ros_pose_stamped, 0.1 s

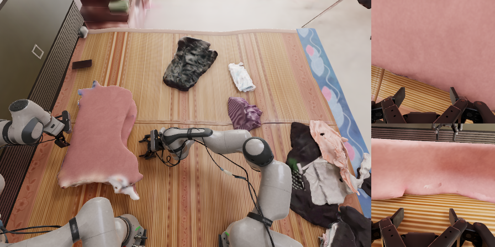R 427 289 24, -14 91 -39, 99 17 3, 89. L 433 672 130, -1 -2 -100, -92 -40 1, 89. Camera 75 5 1134, 44 1 -90, 6 -100 2
right_pose: {position: {x: 0.4272, y: 0.2892, z: 0.0244}, orientation: {x: -0.534, y: -0.642, z: -0.364, w: 0.413}}
right_gripper: {position: 0.0888}
left_pose: {position: {x: 0.4326, y: 0.6724, z: 0.1305}, orientation: {x: 0.837, y: -0.548, z: 0.003, w: 0.010}}
left_gripper: {position: 0.0888}

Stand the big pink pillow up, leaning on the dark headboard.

right_pose: {position: {x: 0.4309, y: 0.2930, z: 0.0173}, orientation: {x: -0.540, y: -0.635, z: -0.354, w: 0.424}}
right_gripper: {position: 0.0887}
left_pose: {position: {x: 0.4316, y: 0.6771, z: 0.1293}, orientation: {x: 0.953, y: -0.304, z: 0.001, w: 0.004}}
left_gripper: {position: 0.0890}
